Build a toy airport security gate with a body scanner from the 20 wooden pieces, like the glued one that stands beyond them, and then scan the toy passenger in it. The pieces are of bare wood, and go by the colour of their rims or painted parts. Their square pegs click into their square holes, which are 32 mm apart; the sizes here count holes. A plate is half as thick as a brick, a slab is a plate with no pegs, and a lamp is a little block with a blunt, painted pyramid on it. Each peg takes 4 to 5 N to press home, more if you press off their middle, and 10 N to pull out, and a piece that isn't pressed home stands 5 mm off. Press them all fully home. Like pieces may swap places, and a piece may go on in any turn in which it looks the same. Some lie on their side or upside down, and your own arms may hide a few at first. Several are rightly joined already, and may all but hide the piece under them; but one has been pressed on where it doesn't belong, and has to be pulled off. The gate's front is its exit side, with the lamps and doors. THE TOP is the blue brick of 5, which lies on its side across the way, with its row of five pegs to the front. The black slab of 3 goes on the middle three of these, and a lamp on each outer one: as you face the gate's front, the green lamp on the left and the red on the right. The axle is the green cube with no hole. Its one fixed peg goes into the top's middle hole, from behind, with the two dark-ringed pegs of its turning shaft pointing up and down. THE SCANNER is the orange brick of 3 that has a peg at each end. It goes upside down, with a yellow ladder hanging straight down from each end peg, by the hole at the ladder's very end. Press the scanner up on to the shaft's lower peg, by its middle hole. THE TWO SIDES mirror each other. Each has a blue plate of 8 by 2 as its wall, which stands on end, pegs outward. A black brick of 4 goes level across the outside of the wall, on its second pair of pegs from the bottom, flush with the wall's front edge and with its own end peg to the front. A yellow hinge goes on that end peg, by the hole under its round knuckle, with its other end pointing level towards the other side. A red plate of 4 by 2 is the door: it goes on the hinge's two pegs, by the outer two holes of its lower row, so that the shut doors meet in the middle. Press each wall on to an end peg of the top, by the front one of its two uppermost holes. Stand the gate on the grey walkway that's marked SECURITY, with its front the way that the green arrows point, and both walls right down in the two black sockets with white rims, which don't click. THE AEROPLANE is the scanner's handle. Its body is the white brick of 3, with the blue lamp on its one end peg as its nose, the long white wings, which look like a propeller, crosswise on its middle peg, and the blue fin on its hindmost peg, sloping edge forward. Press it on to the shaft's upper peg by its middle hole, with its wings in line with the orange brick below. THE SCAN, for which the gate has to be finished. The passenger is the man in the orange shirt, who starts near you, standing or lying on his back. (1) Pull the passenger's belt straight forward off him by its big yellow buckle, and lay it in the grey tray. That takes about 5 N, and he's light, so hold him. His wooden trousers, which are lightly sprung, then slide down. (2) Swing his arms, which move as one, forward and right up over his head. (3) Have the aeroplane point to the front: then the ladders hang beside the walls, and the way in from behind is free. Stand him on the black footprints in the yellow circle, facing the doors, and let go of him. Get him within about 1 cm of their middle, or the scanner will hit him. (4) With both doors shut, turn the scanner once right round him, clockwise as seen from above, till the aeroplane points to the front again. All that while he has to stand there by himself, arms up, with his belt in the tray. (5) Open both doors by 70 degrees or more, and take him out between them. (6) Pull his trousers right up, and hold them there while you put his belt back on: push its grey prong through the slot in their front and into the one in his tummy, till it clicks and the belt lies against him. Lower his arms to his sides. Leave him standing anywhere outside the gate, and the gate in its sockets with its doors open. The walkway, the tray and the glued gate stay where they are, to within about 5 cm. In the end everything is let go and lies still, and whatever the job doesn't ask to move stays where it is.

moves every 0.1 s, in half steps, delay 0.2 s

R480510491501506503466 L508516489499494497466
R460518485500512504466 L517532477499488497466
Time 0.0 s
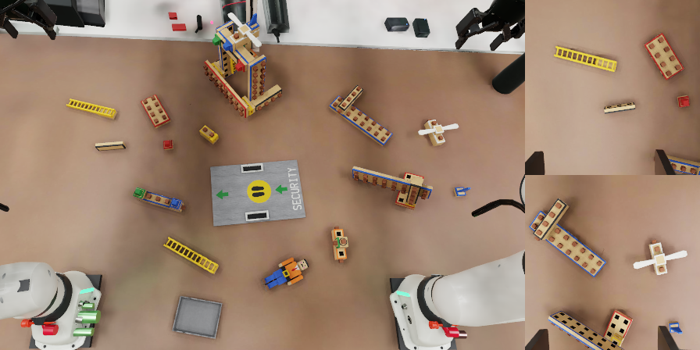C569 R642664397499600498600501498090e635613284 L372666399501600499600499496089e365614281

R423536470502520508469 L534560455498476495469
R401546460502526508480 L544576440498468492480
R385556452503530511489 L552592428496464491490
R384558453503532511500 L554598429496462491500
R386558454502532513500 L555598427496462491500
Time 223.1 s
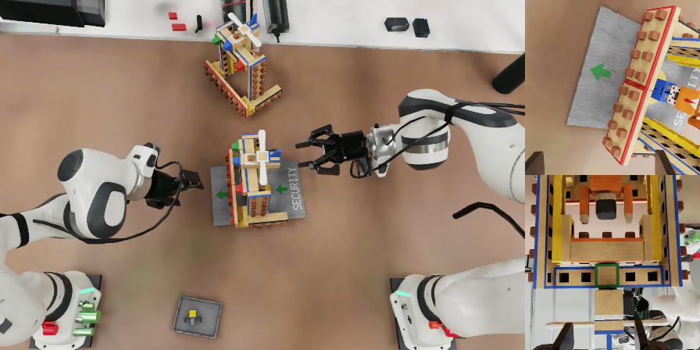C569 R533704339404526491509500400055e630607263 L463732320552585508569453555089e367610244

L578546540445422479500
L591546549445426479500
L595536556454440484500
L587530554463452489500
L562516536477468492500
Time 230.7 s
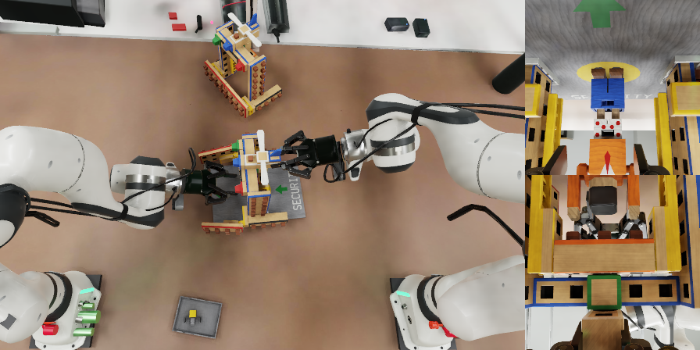C569 R516709338404526491510500400032e623609270 L493752336590543509491500600058e392621288

hold
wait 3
L519496503
L538490505
L560488507500498500500
L564492507
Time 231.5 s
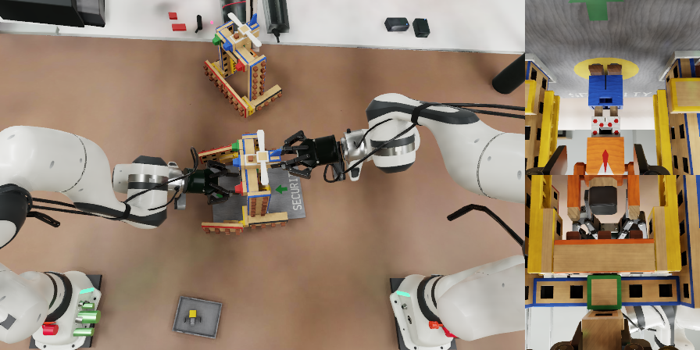C569 R516709338404526491510500400032e623609270 L496752337590542509490499600058e394622288

L557506508
L550518509
L539520508
L534516505
L517506502
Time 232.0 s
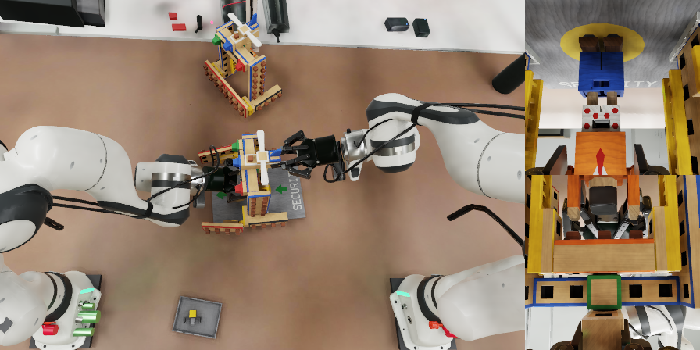C569 R516709338404526491510500400032e623609270 L508752338590542510490500599058e399626291

L505502503
L499500502500498500460
L500500500500498500460
L501500498500500500460
L500500500500500500460
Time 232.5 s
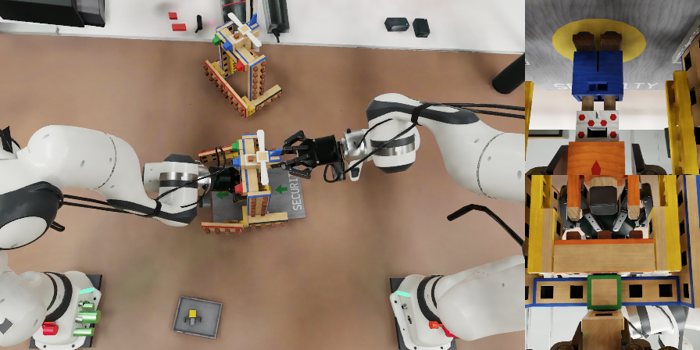C569 R516709338404526491510500400032e623609270 L512754339590542510489500599044e401628292

L500500500500500500460
L500500500500500500460
L500500500500500500460
hold
hold
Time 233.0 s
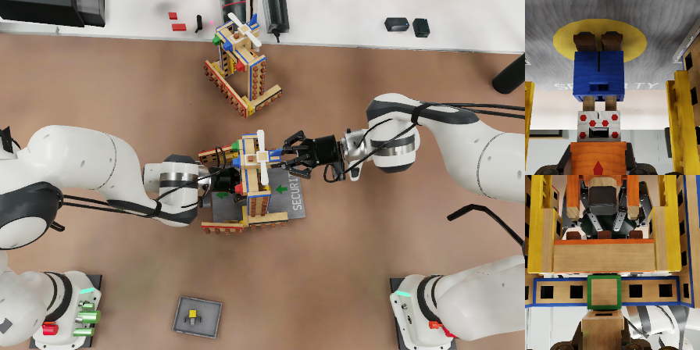C569 R516709338404526491510500400032e623609270 L512754338590542510489500599043e400628292

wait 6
R500500500500500500520 L483492498
R500500500500500500520 L465484497
R521494502500500500520 L434482492
R544486503500500500513 L417484489
R562478529521492502513 L409490487
R557476554542482502510 L413488489
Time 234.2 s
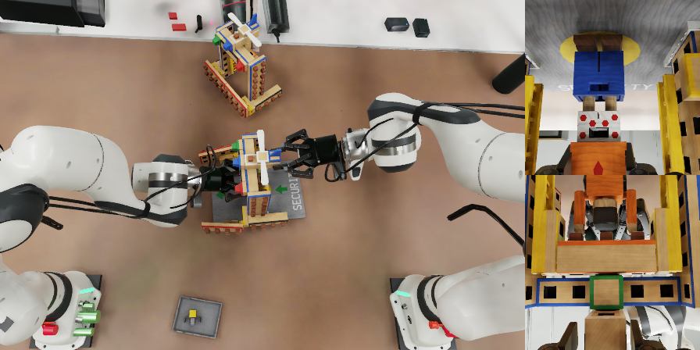C569 R520708339404527491509501400052e624609271 L500752337590543511489499599043e395623289

R525486588566472504507 L415488488
R495492597586464505500 L412488486
R470494593591462508500 L411488488
R469490583590462510500 L413488489
R465486570591462513500 L426468503498498499490
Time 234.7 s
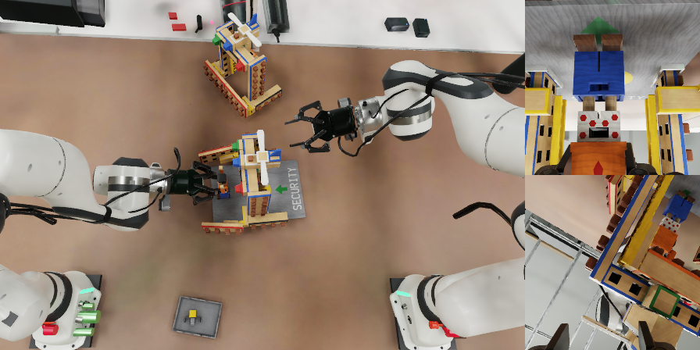C569 R526704358405529487528555422062e624612279 L479751335590543511489499599043e386617282

R459490564590460514500 L436448518497496496490
R445492552588460514500 L463408544497494496490
R439492549587460515500 L479390555496490495490
R432488538588458518500 L491378568496490495490
R427490531587458520500 L488384564495490497490
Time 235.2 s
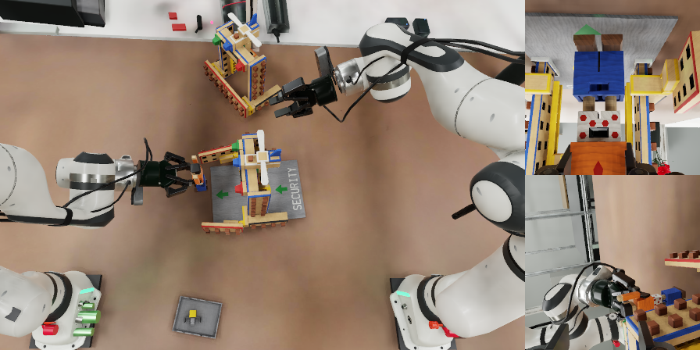C569 R512700376408533478530594514062e616622295 L462734343590541515483502598043e375611268

R419490520586458522500 L484390567495490497490
R411492513586458522500 L485386565497490496490
R403490502585458523500 L489386562496490495490
R396490494584458525500 L485386565496490495490
R400496483572462523500 L487402557496492495490
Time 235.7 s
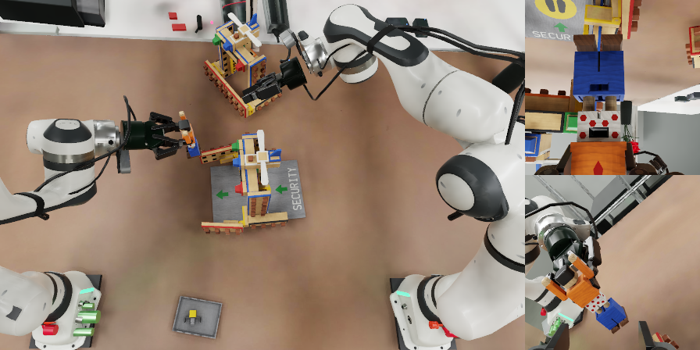C569 R490696381411535470492552585062e607631303 L459703361589538523473506596043e368609253

R405496478560468519500 L490414549496492495490
R431506481533482511500 L495444531496494498490
R455512487510496503500 L498460521e507500492
R485510494 L501482507e507500495
L499492502
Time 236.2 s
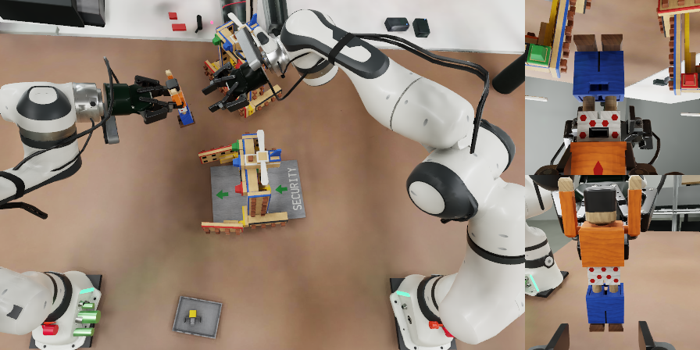C569 R469696376414537466467510594062e598639305 L456684372588537528466509594043e366609249

hold
hold
L501496498
L501496498
L501496498
hold
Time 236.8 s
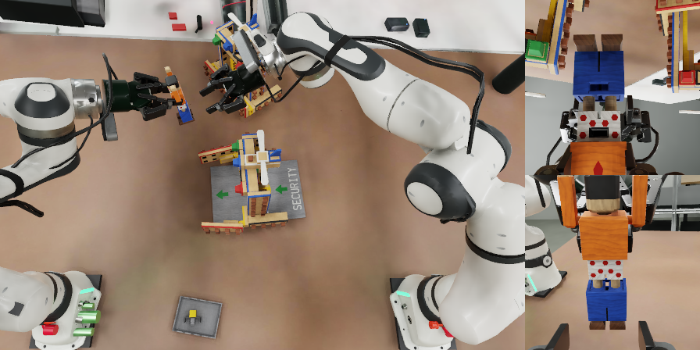C569 R469696375413537466467509594062e598640305 L456684373589537528467509594043e367609249

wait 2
R481508492
R462514486499500502500
R446522482
R444522486
R457516488
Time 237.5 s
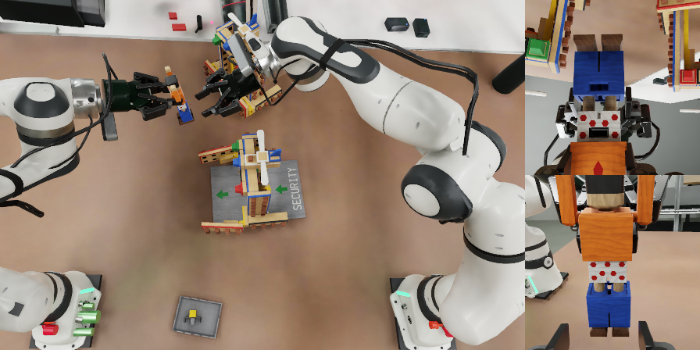C569 R462699372413536465466510594062e595641305 L456683372589537528467509594043e366609249

R462512491
R481506497
R492502502
R500498504499500502460
R501500503499500502460
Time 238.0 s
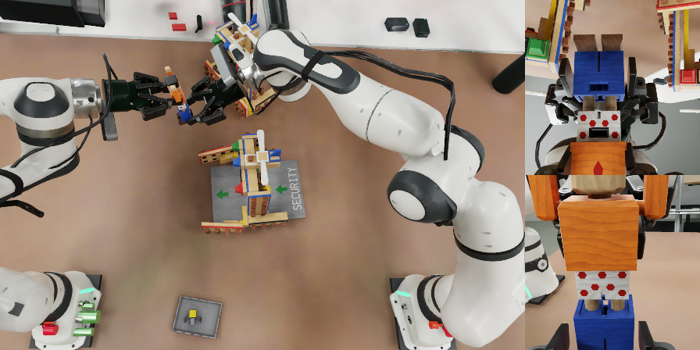C569 R455702370413536465467510594062e591646305 L456683372589537528467509594043e366609249

R499500502500500500460
R499500502500500500460
R497500501500500500460
R498500499500500500460
R500500500500500500460
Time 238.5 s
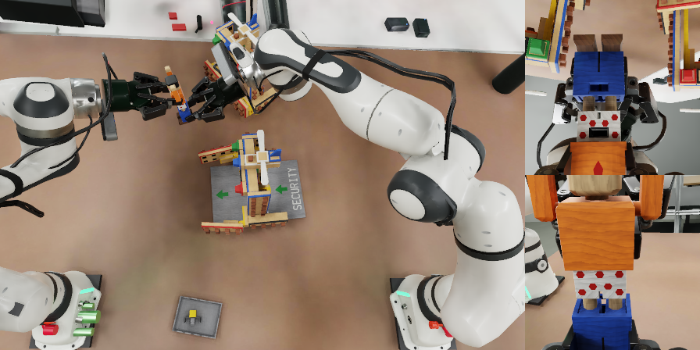C569 R455701370413536465467510594043e591646305 L456683372589537528467509594043e366609249

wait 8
R499488502
R497476501
R496466503
R496468503
R496478503
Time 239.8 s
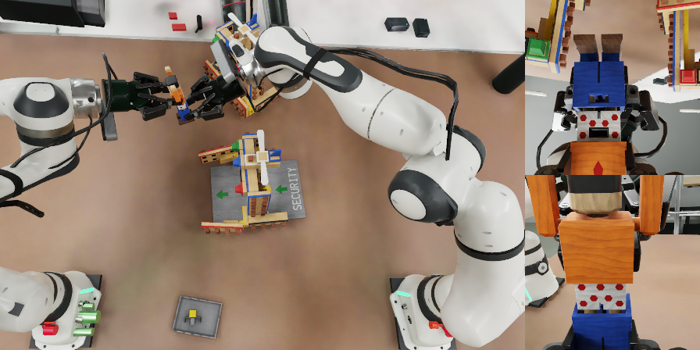C569 R455698370413536465467510594043e591645305 L456683372589537528467509594043e366609249

R496484503
R497488501
R497486501
R497492501
hold
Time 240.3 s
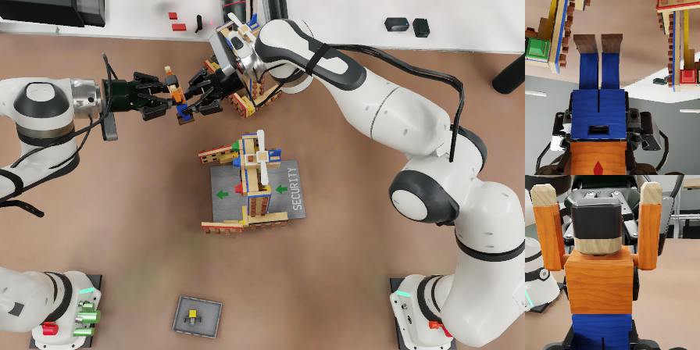C569 R455693371413536465467510594043e591645305 L456683372589537528467509594043e366609249

hold
hold
hold
hold
hold
hold
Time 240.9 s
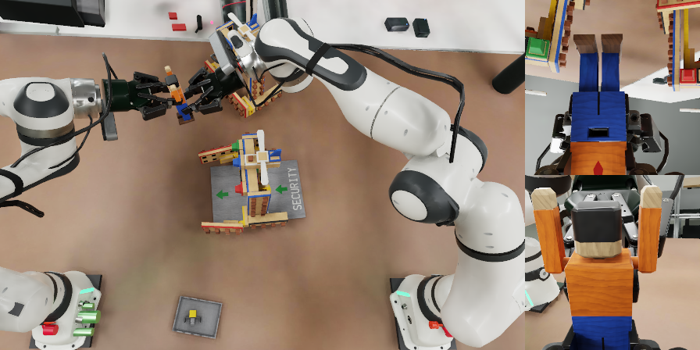C569 R454692371413536465467510594043e591645305 L456683373589537528467509594043e366609249

hold
L501502498500500500514
L501502498500500500509
L501502498500500500509
hold
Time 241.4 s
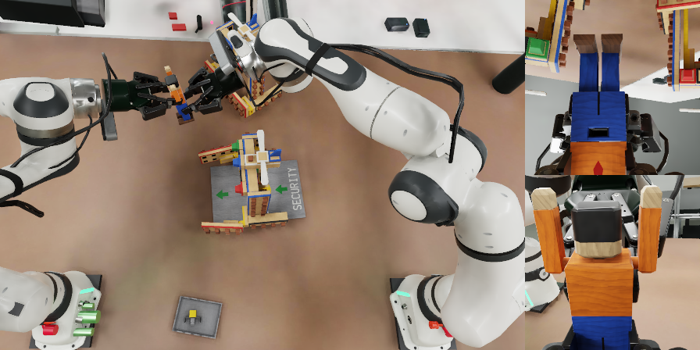C569 R454692371413535465467510594043e591645305 L456683372589537528467509594049e366609249

R505506503 L498498504
R504502500
hold
hold
hold
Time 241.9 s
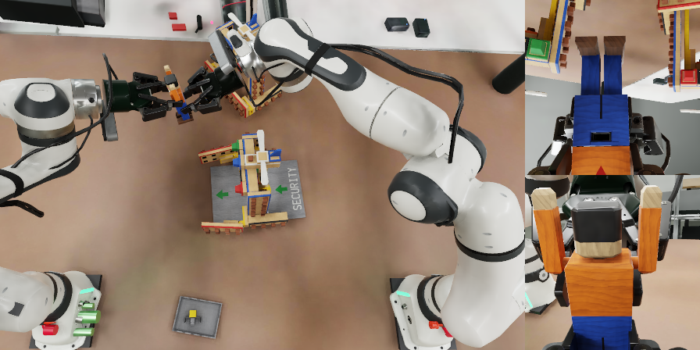C569 R454692371413536465467510594043e591645305 L456683372589537528467509594052e366609247

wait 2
L479490493
L457482486
L435492469518512512492
L431510456535526523492
L443538451552540535495
L457552449566550542500
L472560446568554543500
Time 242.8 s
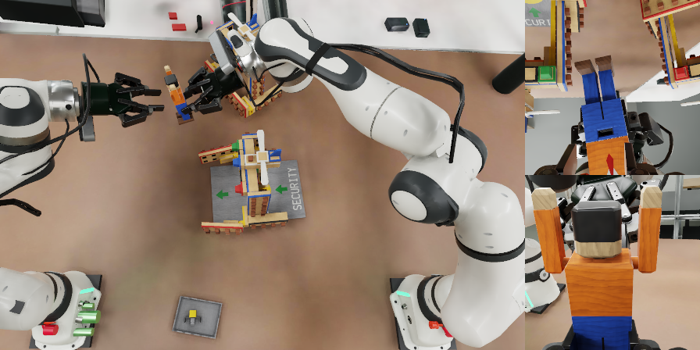C569 R454692371413536465467510594043e591645305 L442684365587544523485480597043e363610240

L478558445566558542500
L484556441563562539500
L488558441562566536500
L495560438558570531500
L497560439556572530500
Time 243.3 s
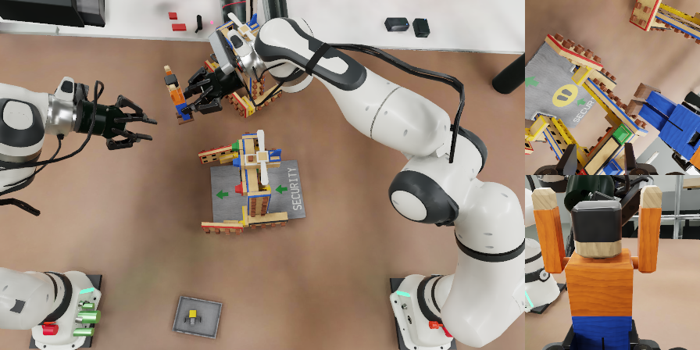C569 R454692371413536465467510594043e591645305 L438699351576564511549433556043e362611235

L504558438553576529500
L509558437550578525500
L519556435546582520500
L524560438542584518500
L539560437539588516500
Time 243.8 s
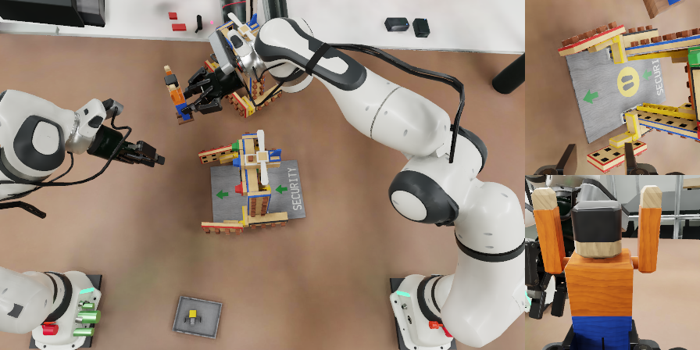C569 R454692371413536465467510594043e591645305 L440714334561579496575441471043e362611236

L548558437536588513500
L553556431532590508500
L553558427529592505500
L553558415524594502500
L551558409522594498500
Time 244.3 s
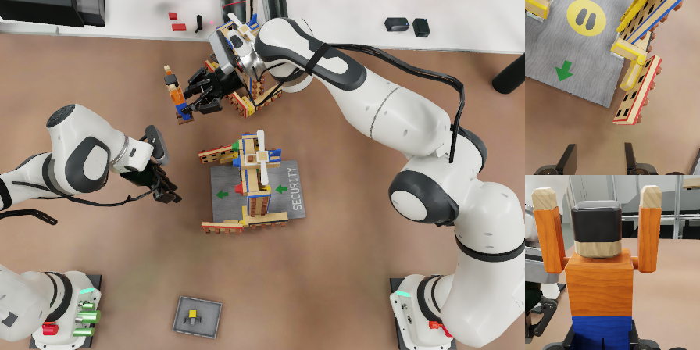C569 R454692371413536465467510594043e591645305 L452728316543588481531466411043e365609244

L545556399516594495500
L542556393511594492500
L530554382507594488500
L518554378503594486500
L496552373498588483500
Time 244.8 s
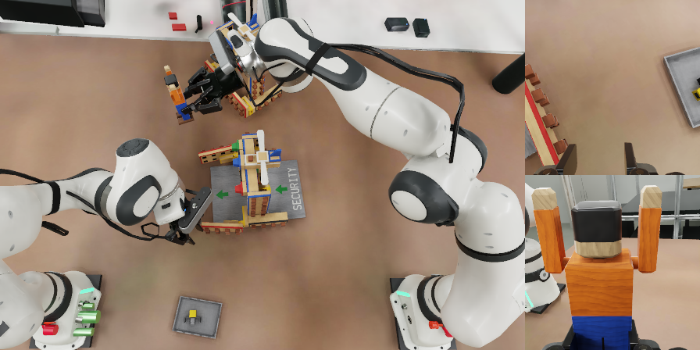C569 R454692371413536465467510594043e591645305 L465744285521591463437483424043e376609255

L484550371496584482500
L474542388494572481500
L471534402493560483500
L479524434495540488500
L484518455495526493500
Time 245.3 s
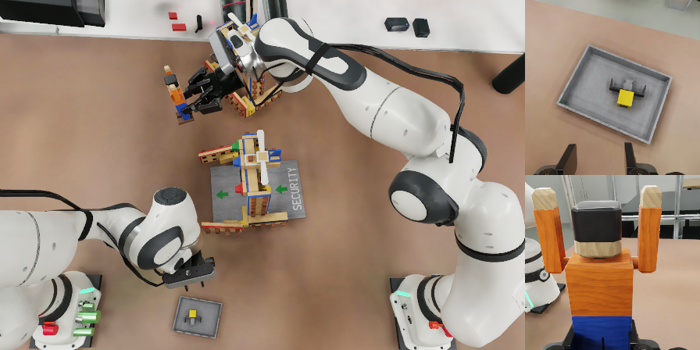C569 R454692371413536465467510594043e591645305 L460756254503587451401497488044e384611257

L493508483497514496500
L497502494
hold
hold
hold
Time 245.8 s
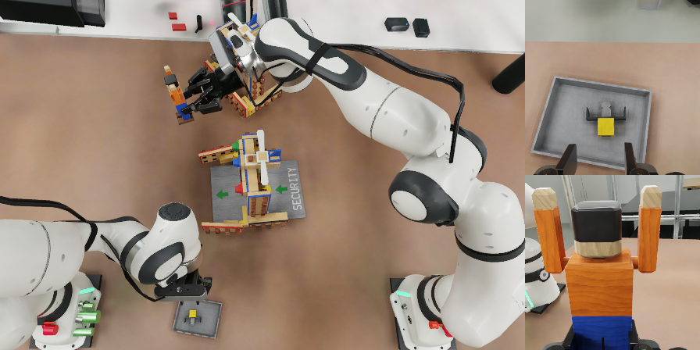C569 R454692371413536465467510594043e591645305 L459759248500586449400500500044e385611257

hold
hold
hold
hold
hold
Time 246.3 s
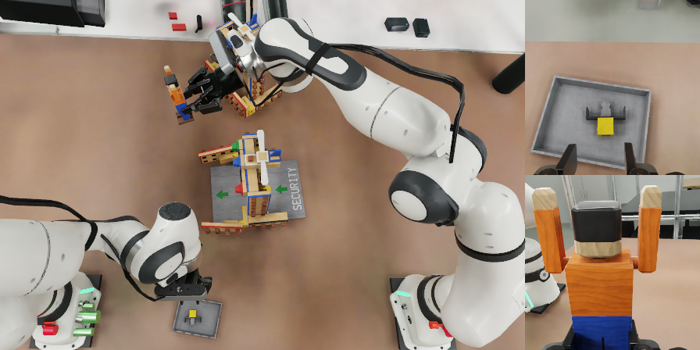C569 R454692371413536465467510594043e591645305 L458759248500586449400500500044e387612258

L498516495502498501500
L498532487
L499550481
L502554479
L503550477
L504544475
L504534480
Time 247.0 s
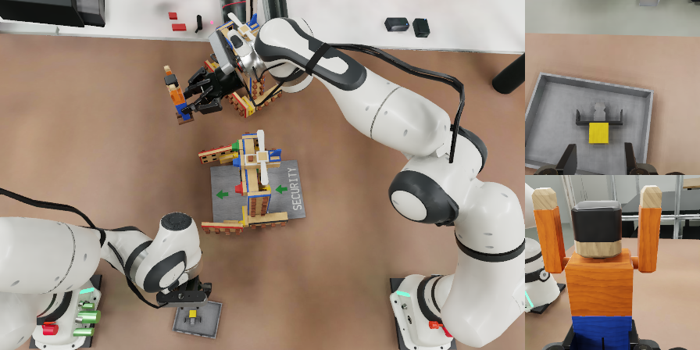C569 R454692371413536465467510594043e591645305 L457769243499586450400499500044e393614262

L504528484
L504514493
L504506497
L502500501501498498460
L502500501501498498460
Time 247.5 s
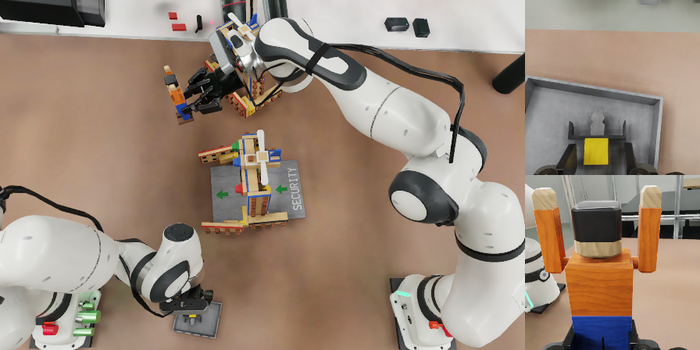C569 R454692371413536465467510594043e591645305 L458775240499586450400499500044e400617265

L500500500501500498460
L500500500501500498470
L500500500500500500480
L500500500500500500481
L500500500500500500481
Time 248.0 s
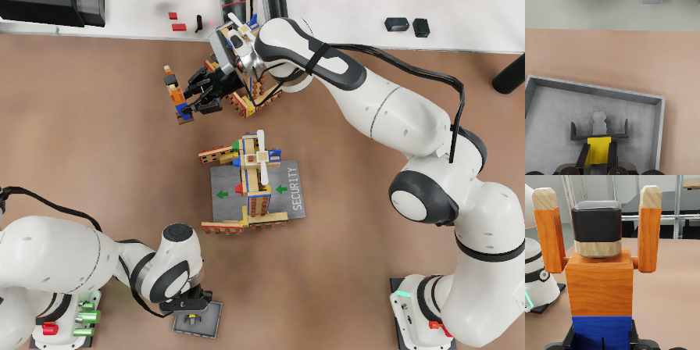C569 R454692371413536465467510594043e591645305 L458775240500587450400500499019e399617265

L500500500500500500481
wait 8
R499508488504500497490 L503478504500498500490
R496516478506498494490 L503454506502496501490
R493524462510496490490 L520430543507478504490
R492528457514496487490 L536426576515460506490
R496524466511498488490 L540428608515450506490
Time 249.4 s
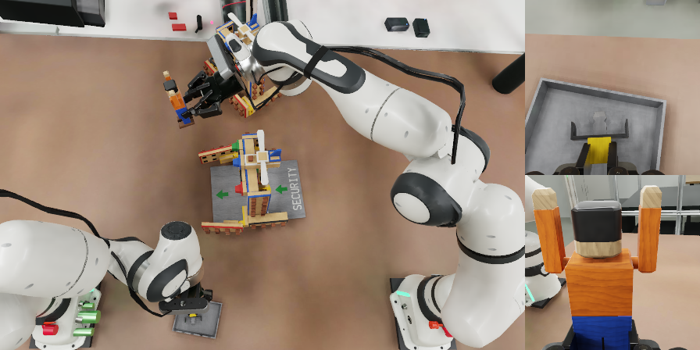C569 R454695366415540465465507593043e591642302 L460767243504588452400499491019e392614261

R497516476507498492490 L531430610515448506490
R501508494 L514428617512446502490
R504504502 L500428618511446501490
L477430617509446500490
L469430617507446499490
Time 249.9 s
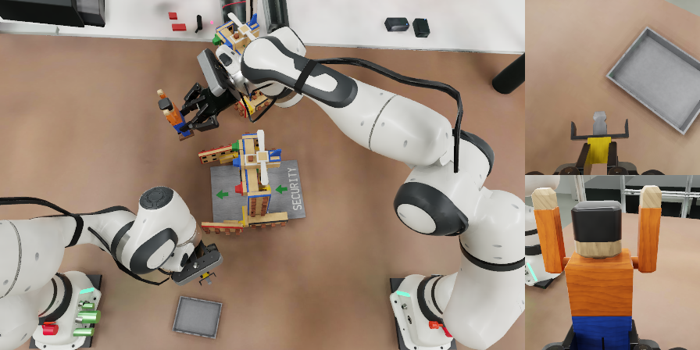C569 R453698361419547466464504593043e590639299 L468749270520593469415500448019e377610252

L456428610506446494490
L451428608505444491490
L442426603501444489490
L442426598498444487490
L436422597495442484490
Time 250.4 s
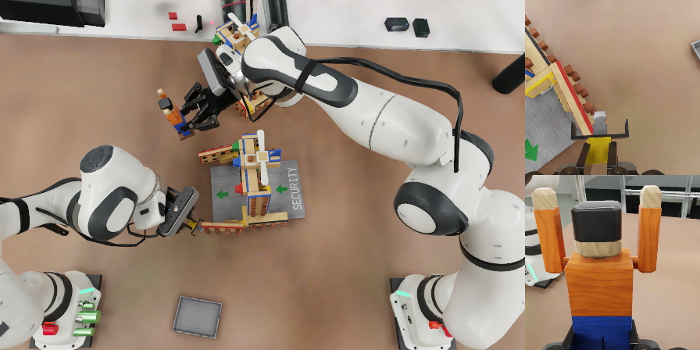C569 R453698361419547466464504593043e590639299 L458728304538592491459508409019e360611237

L433422591494440481490
L436418588493440476490
L440416590492442473490
L460428587490450476490e513506480
L478438583489460478490e523496503
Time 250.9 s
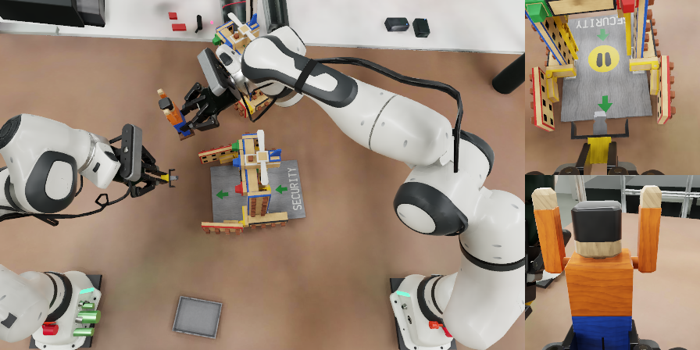C569 R453698361419547466464504593043e590639299 L443708327554583510510506401019e353615224

L508462557493476487490
L522482535498490495490
L521496511
L505500507
L496502503
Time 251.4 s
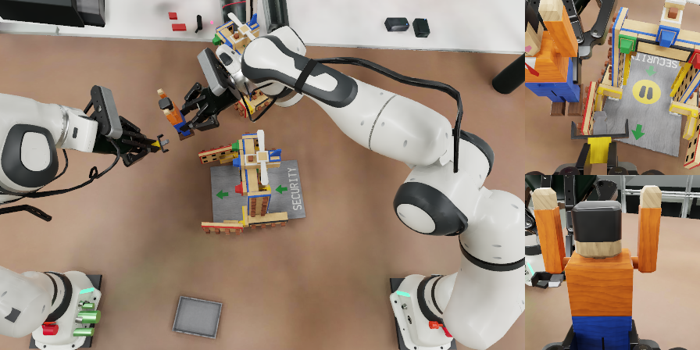C569 R453698361419547466464504593043e590639299 L442696342562576521535497407019e355615224

hold
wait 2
L495502522
L490502540498502499490
L487502561
L488502564497504496490
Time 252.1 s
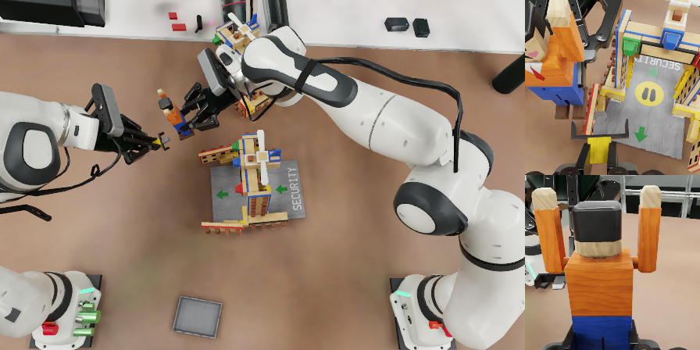C569 R453698361419547466464504593043e590639299 L441696345562576521536497407019e356614226

L501498544
L512496525
L512494507
L504500505
hold
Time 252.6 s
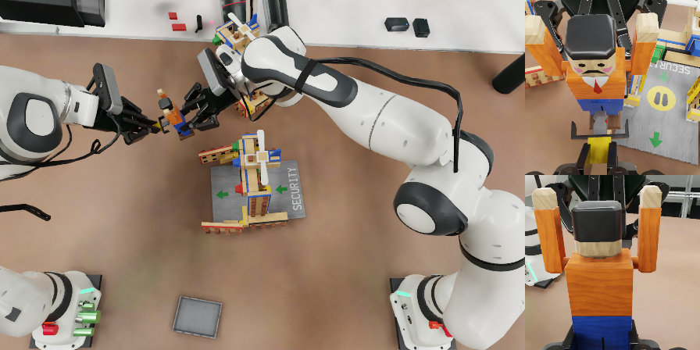C569 R453698361419547466464504593043e590639299 L441696356563575519534495406019e360610238

hold
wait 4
L506498501
L512496504
L512498504
L511500506
